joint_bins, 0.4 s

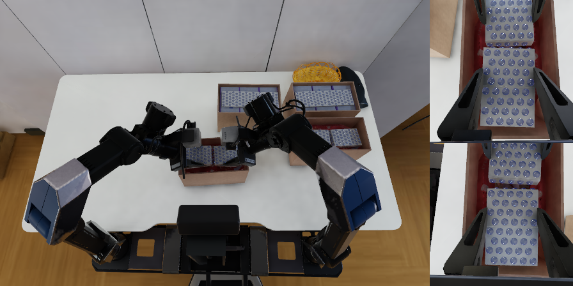R joints 34 108 -87 43 39 -53, 249 -32 150, -7 70 -71, 100 10 0, 55. L joints -36 100 -76 31 -32 39, 244 46 153, 7 -71 -70, -100 -9 -1, 56. Camera -12 -16 861, 38 2 -92, 2 -100 -2

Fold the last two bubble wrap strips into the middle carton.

128 128 141 114 128 128 116 129 128 141 115 128 129 117
